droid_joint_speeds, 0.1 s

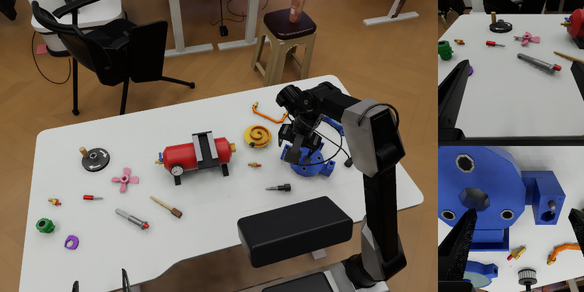R joints 13 125 -102 63 -5 -126, 367 -258 60, 6 -4 -100, 66 75 1, 86. L joints 1 0 3 -2 -1 1, 128 327 123, 100 -2 3, -2 -100 -1, 94. Camera -51 109 805, 55 -16 -82, -27 -96 0

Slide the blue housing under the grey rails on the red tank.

[0.01, 0.02, 0.28, -0.28, 0.00, 0.01, 0.10, 0.00, 0.00, 0.00, 0.00, 0.00, 0.00, 0.00]
